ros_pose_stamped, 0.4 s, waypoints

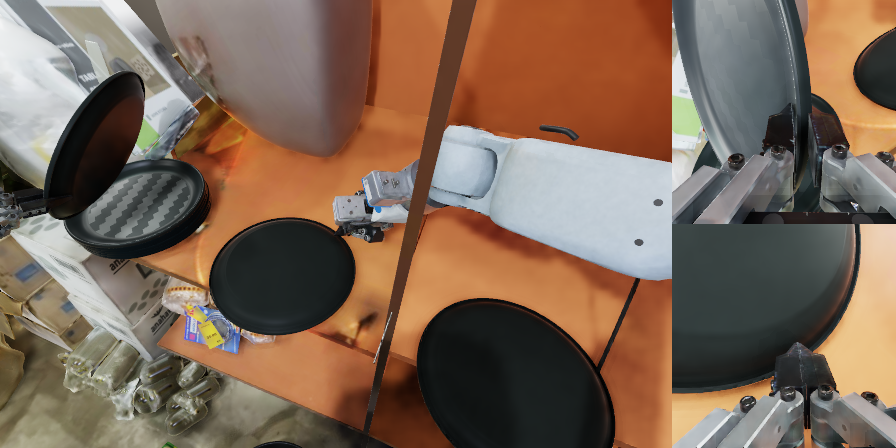R 561 -95 20, 45 44 -78, 87 -1 50, 0. L 560 305 190, 57 -76 -30, -79 -43 -43, 8. Camera 103 10 515, 69 -15 -71, -22 -98 0
right_pose: {position: {x: 0.5609, y: -0.0950, z: 0.0202}, orientation: {x: 0.627, y: 0.705, z: 0.330, w: 0.024}}
right_gripper: {position: 0.0000}
left_pose: {position: {x: 0.5602, y: 0.3053, z: 0.1896}, orientation: {x: 0.618, y: -0.516, z: 0.578, w: 0.135}}
left_gripper: {position: 0.0076}

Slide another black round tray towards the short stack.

right_pose: {position: {x: 0.5509, y: -0.0834, z: 0.0150}, orientation: {x: 0.628, y: 0.707, z: 0.325, w: 0.021}}
left_pose: {position: {x: 0.5650, y: 0.3020, z: 0.1762}, orientation: {x: 0.620, y: -0.584, z: 0.524, w: 0.010}}
left_gripper: {position: 0.0000}
